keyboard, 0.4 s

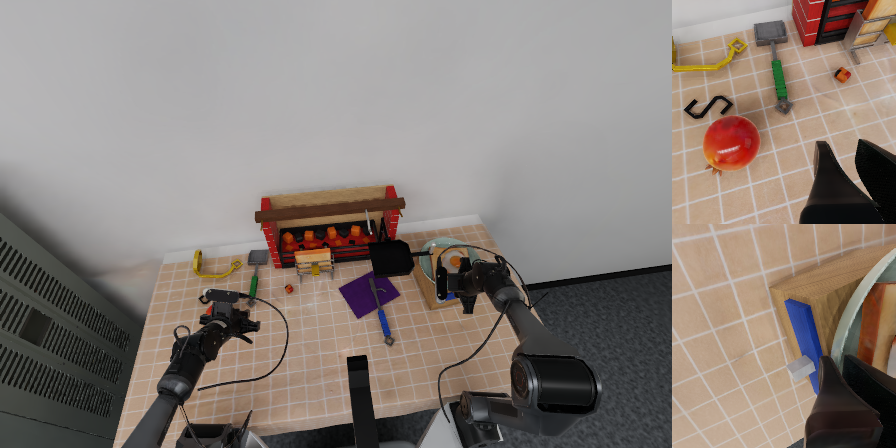R 312 808 446, -1 92 38, 6 -38 92, 11. L -272 784 369, 9 74 67, 99 1 -15, 23. Camera 939, -2 76 65, 100 3 0

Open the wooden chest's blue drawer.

R> r9 s5 z23
